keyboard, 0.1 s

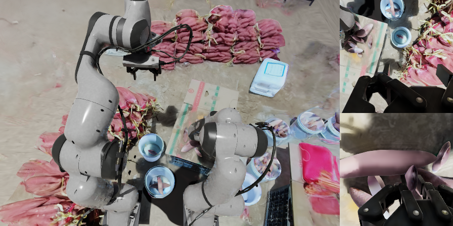R 264 1173 523, -2 100 2, -75 0 -66, 28. L -102 629 584, 0 100 -8, -100 0 4, 89. Camera 1547, 2 84 54, 100 -2 0

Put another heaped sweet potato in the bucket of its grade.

R> x27
